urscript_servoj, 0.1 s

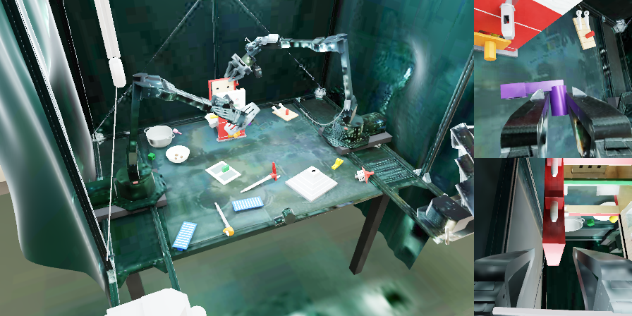R joints -52 17 -8 42 54 114, 350 -37 243, 4 71 -70, -100 5 -1, 38. L joints -3 14 18 71 44 -154, 100 -25 157, 62 -54 -57, -6 -76 65, 17. Camera -1021 484 936, 73 -30 -62, -38 -93 0
servoj([-0.9003, 0.2894, -0.1355, 0.7301, 0.9366, 1.9975]) # right
rq_move(81) # right
servoj([-0.0525, 0.2410, 0.3147, 1.2318, 0.7637, -2.6793]) # left
rq_move(179) # left

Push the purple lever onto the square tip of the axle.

servoj([-0.8940, 0.3184, -0.1423, 0.7320, 0.9268, 1.9934]) # right
rq_move(79) # right
rq_move(255) # left
